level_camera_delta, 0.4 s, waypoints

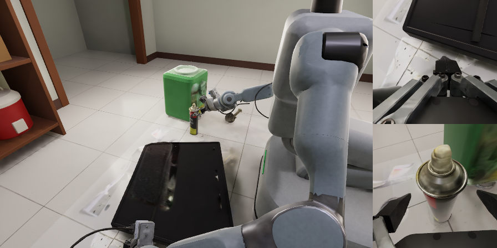R 60 681 1149, -59 62 52, 66 -1 75, 101. L -187 750 365, -33 74 59, 94 29 16, 0. Camera 852, 0 56 83, 100 0 0

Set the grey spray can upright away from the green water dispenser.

R475524526500500500459 L500500500
